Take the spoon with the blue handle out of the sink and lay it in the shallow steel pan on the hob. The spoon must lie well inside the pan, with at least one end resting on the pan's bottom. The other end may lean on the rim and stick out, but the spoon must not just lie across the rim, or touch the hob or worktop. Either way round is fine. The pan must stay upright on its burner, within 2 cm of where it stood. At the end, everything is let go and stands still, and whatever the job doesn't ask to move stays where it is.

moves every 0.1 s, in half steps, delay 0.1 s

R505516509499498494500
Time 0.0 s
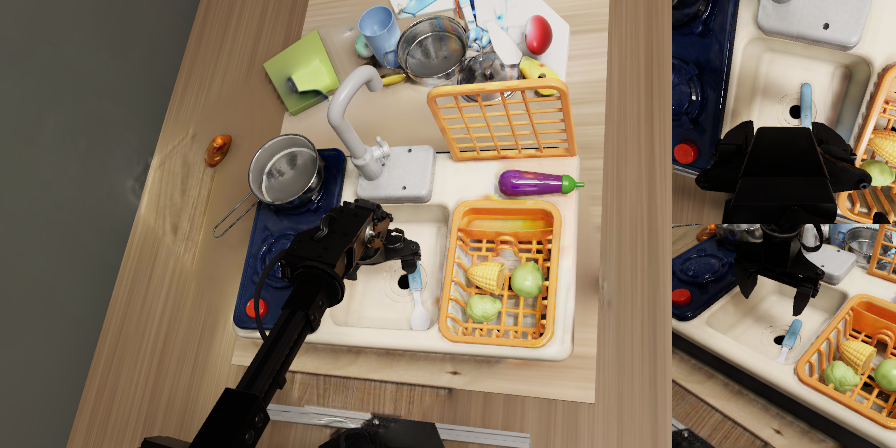C557 R449669321485598516401486496056

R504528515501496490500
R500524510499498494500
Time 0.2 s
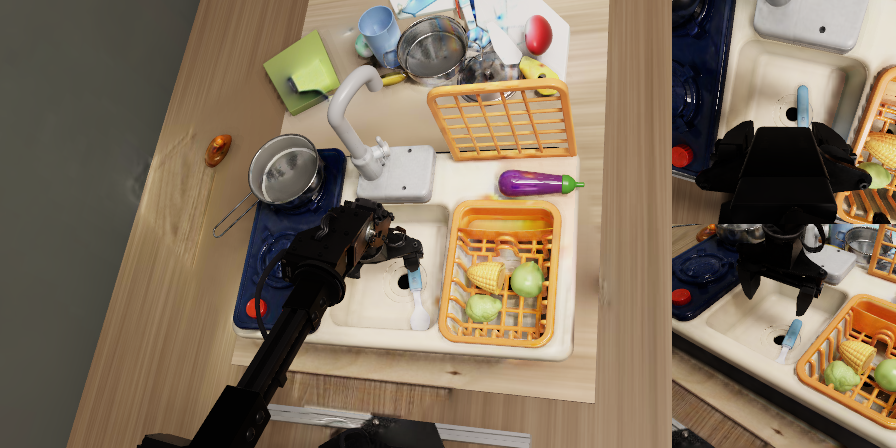C557 R450670322488598517401489495056

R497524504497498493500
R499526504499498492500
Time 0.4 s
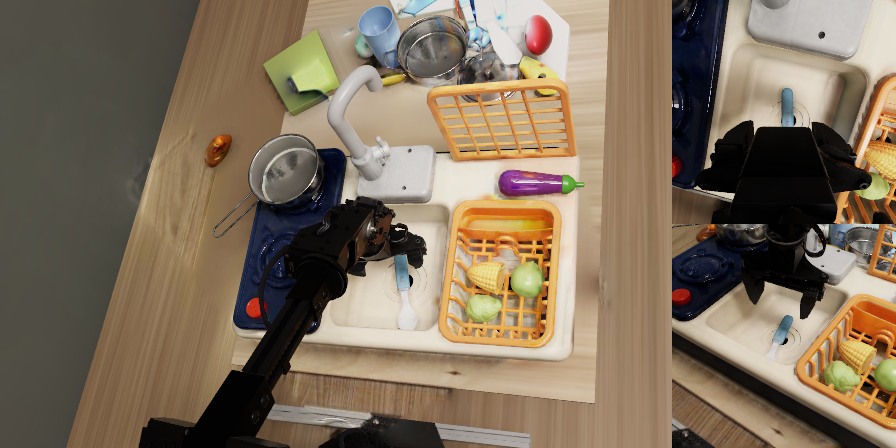C557 R450673324491598517400492494056

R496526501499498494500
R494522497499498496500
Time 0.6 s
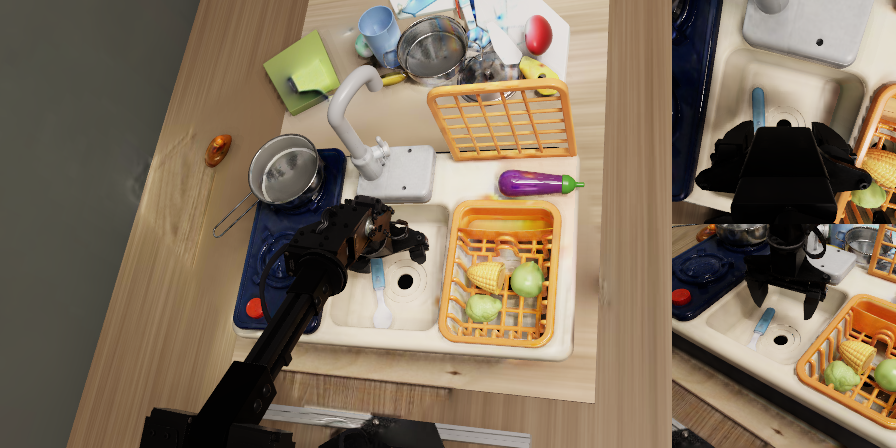C557 R451675325494598518400496494056

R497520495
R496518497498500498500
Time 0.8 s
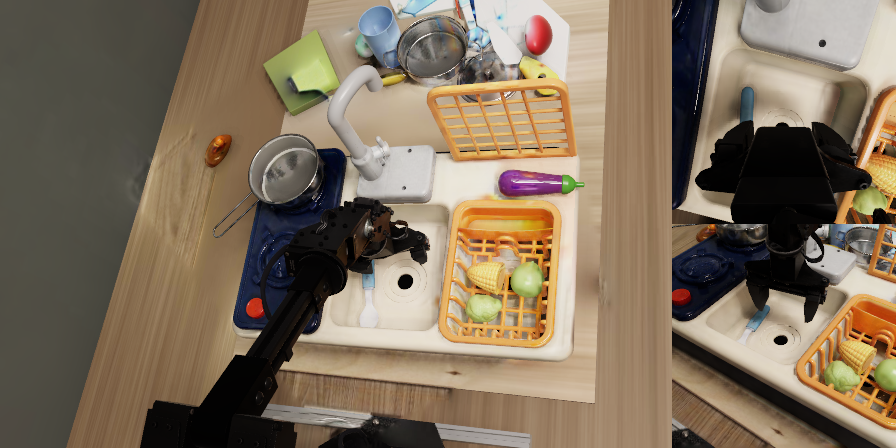C557 R451676326496598518400497493056

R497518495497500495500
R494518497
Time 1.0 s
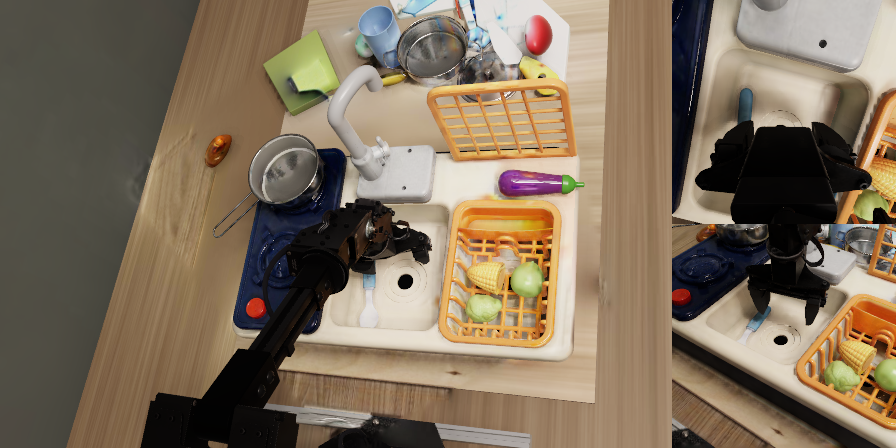C557 R451678326498598518400499492056

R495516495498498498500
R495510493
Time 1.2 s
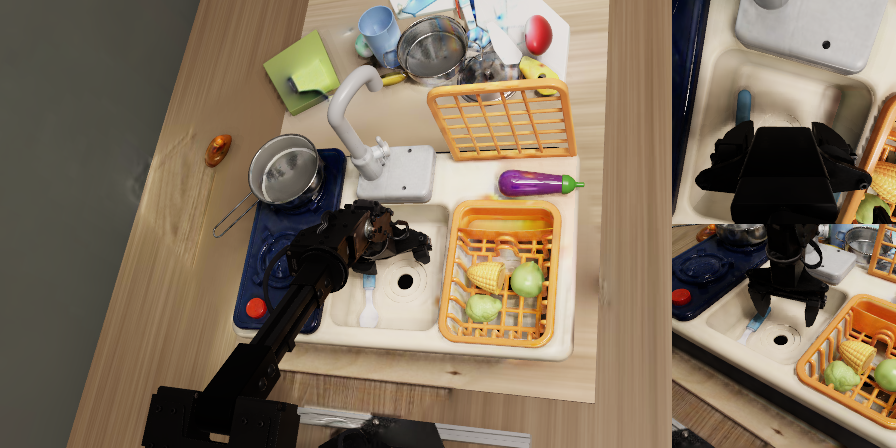C557 R451679326499598518400501492056

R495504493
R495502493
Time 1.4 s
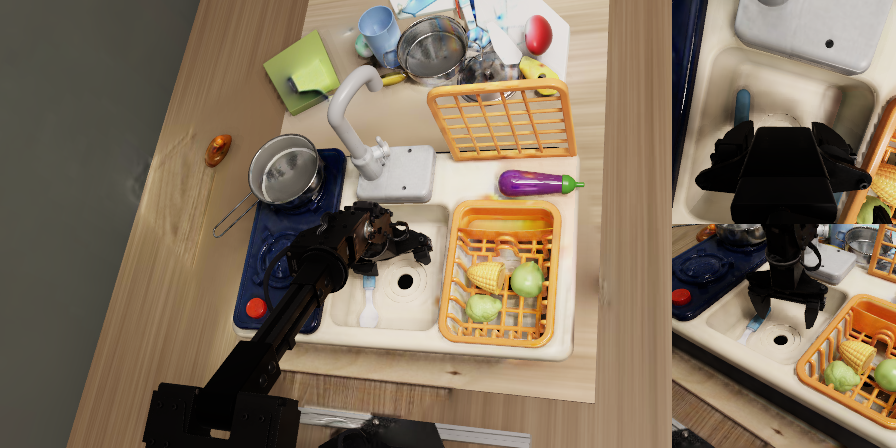C557 R451680326500598517400501491056

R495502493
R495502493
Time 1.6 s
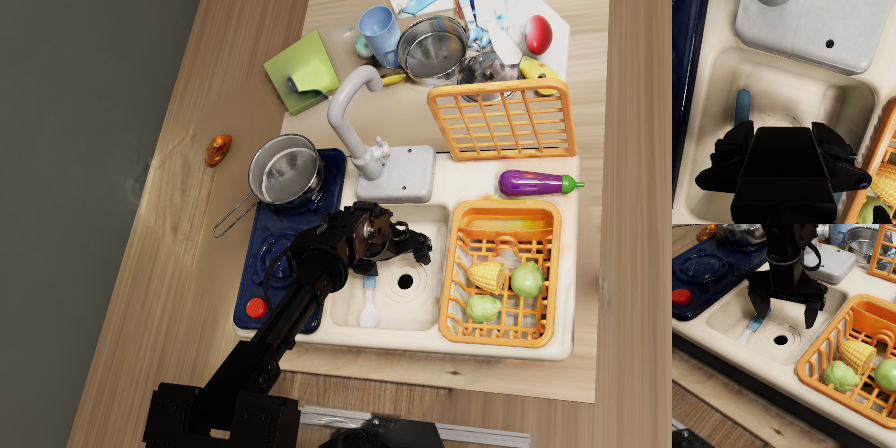C557 R451680326500598517400501491056

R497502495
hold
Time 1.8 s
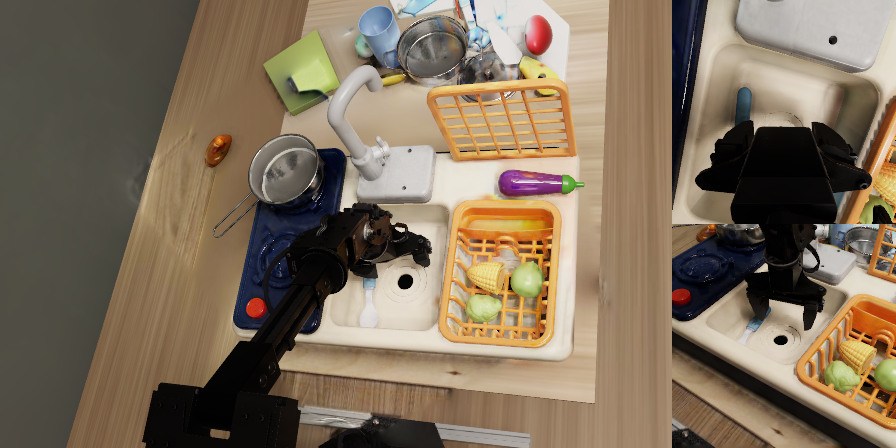C557 R451680326500599517400501491056

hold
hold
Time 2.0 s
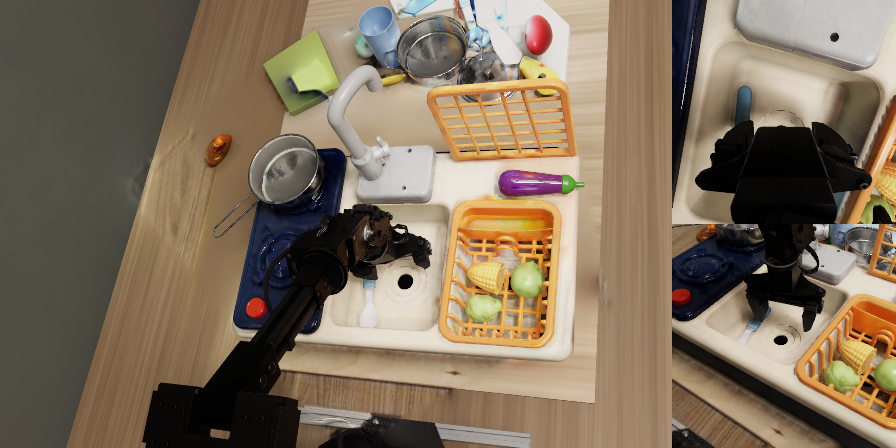C557 R451681326500599516400501491056

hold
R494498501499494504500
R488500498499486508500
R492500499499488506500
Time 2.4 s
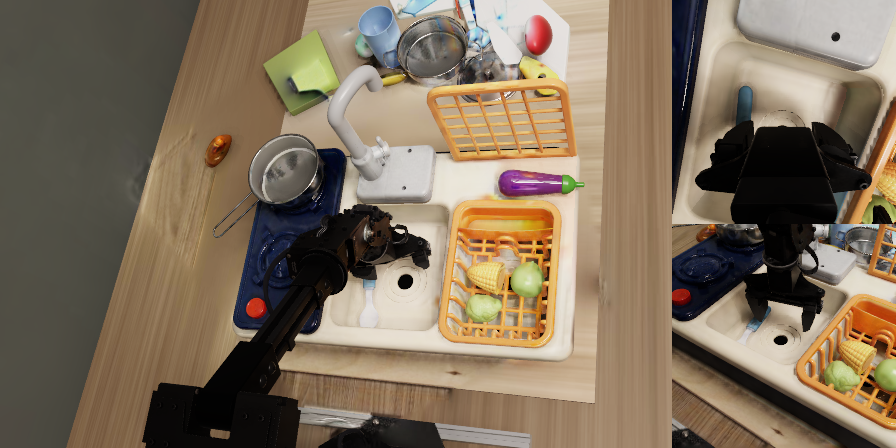C557 R450681326498599517401500490056

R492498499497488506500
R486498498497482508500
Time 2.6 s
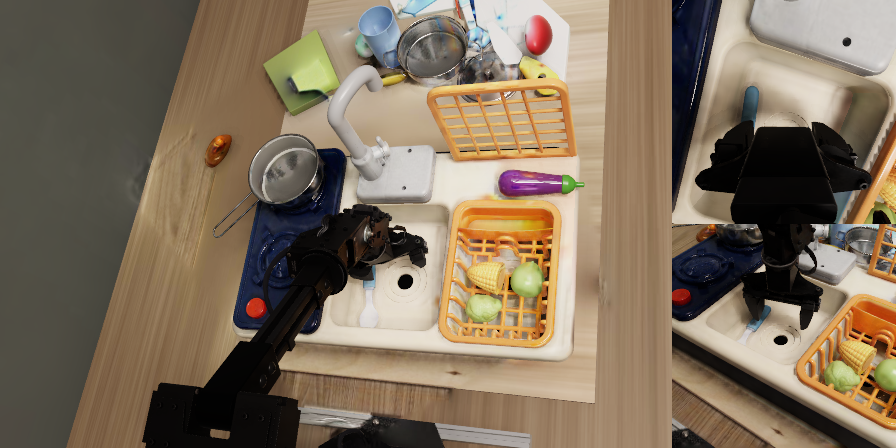C557 R449681326496599517401498486056

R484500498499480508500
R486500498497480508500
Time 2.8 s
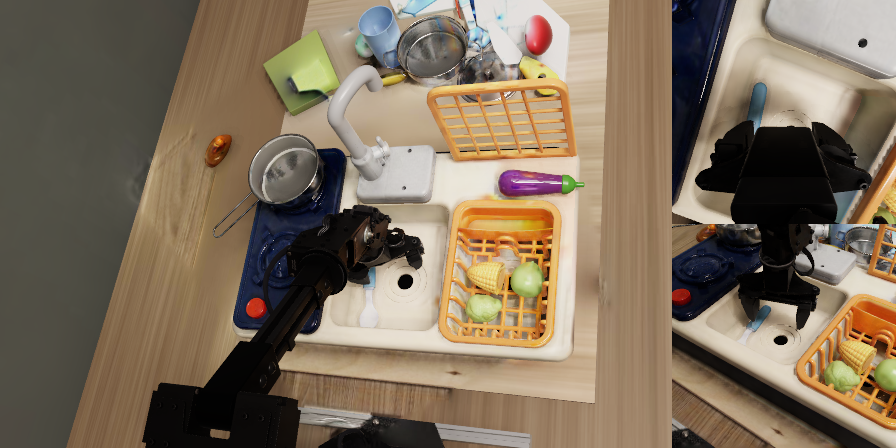C557 R448681325492598516402496480056

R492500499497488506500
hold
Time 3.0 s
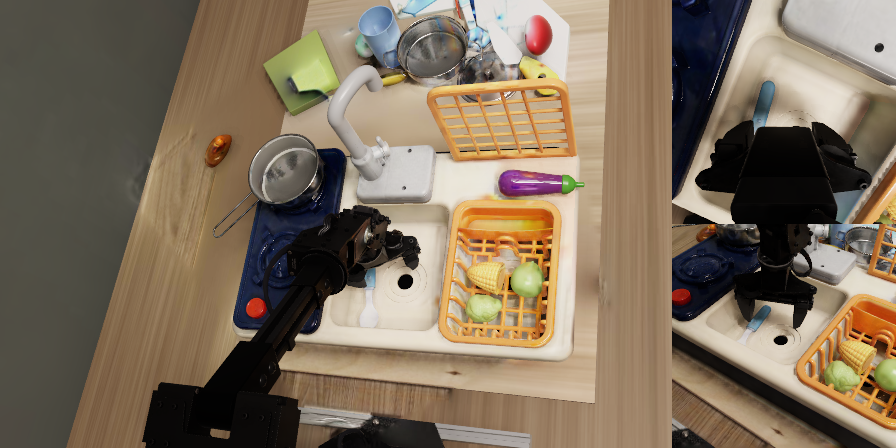C557 R446681325490598514404493474056

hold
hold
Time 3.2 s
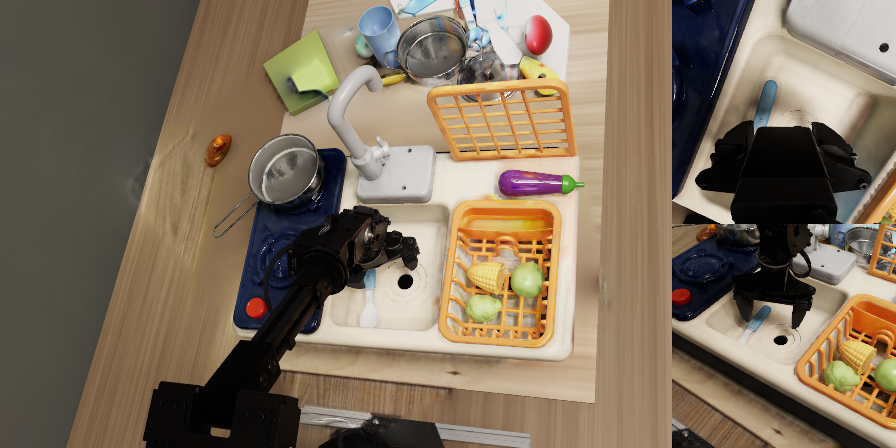C557 R446681324489598514404493474056

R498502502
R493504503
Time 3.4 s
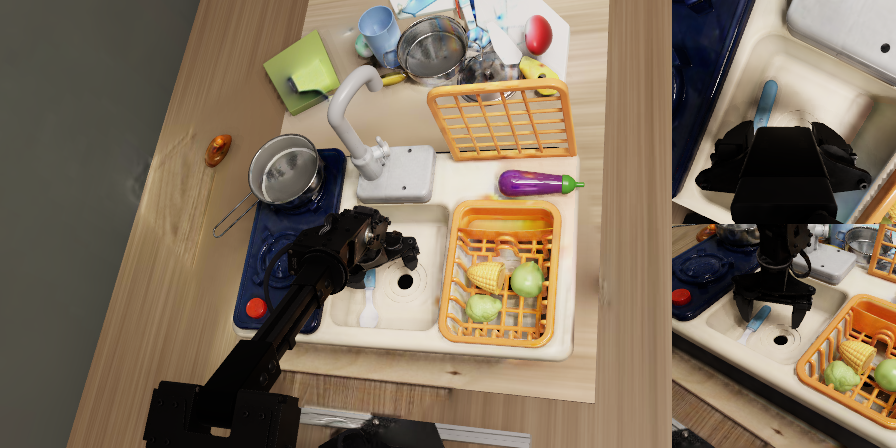C557 R446681324489598514404493473056

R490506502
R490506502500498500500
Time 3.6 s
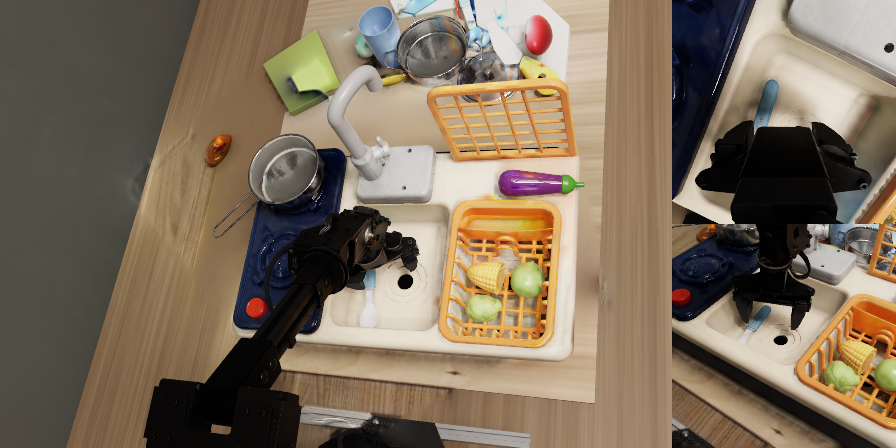C557 R445681324488599513404492473056

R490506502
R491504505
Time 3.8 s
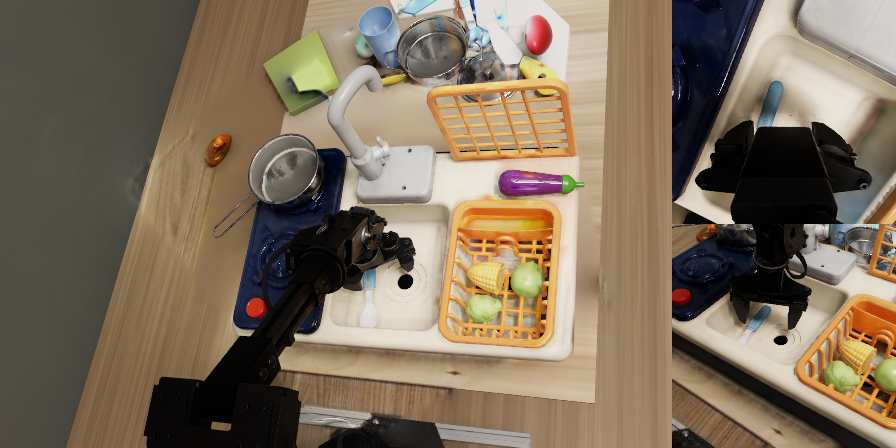C557 R444682324488599512405492471056

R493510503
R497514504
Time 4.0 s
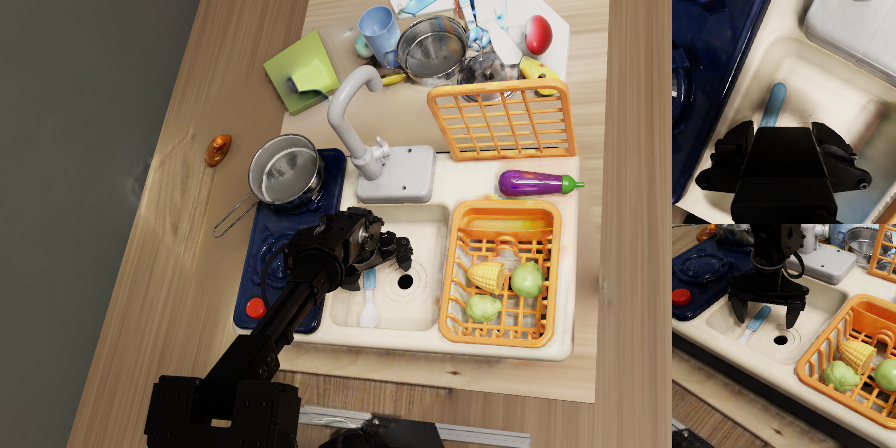C557 R444682325488599513405492470056

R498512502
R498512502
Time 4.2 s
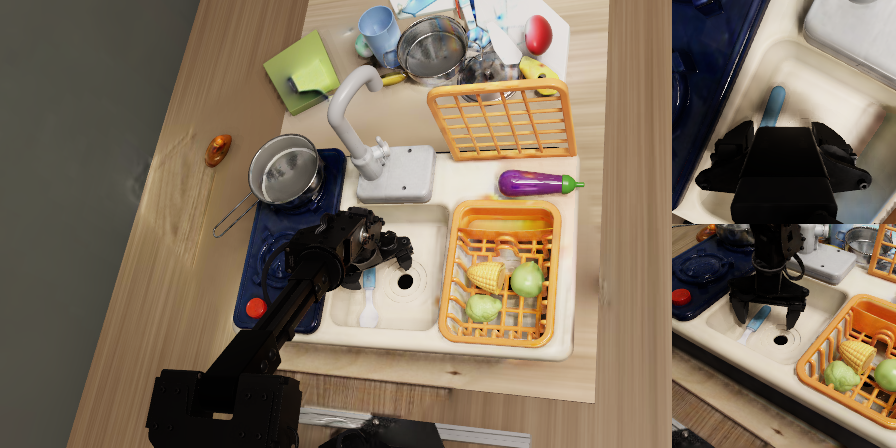C557 R444683326488598513405493471056

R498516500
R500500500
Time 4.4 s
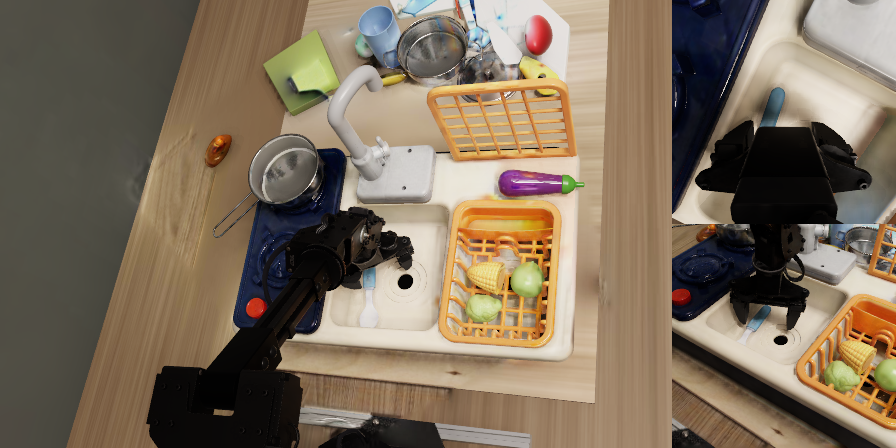C557 R444684326488598514405493470056

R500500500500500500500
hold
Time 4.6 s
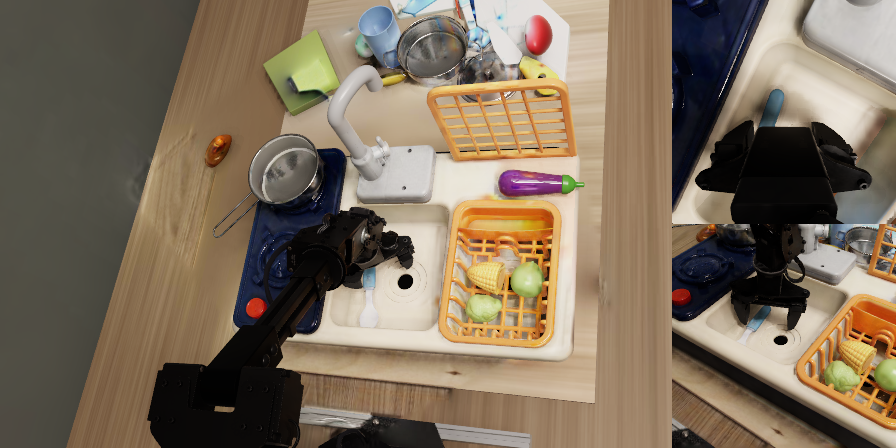C557 R444684326488598514405493470056

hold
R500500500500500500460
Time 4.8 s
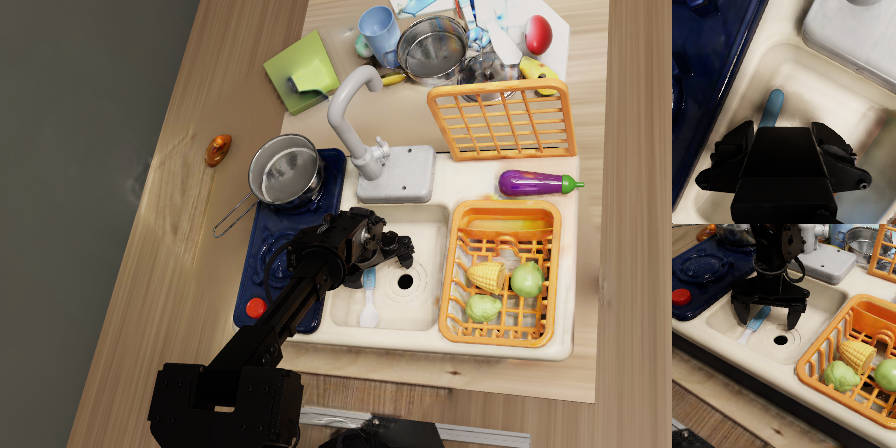C557 R444684326488598514405493470056

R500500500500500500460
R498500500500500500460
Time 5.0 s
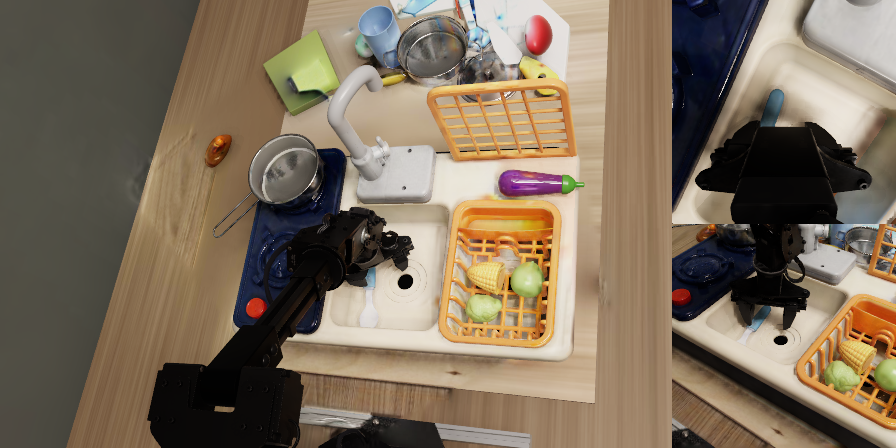C557 R444684326488598514405493470033

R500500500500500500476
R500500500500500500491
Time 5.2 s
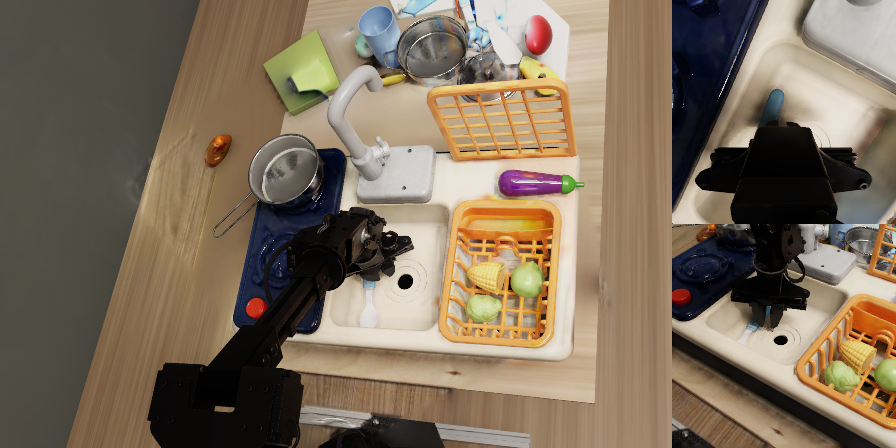C557 R444684326488598514405493470004

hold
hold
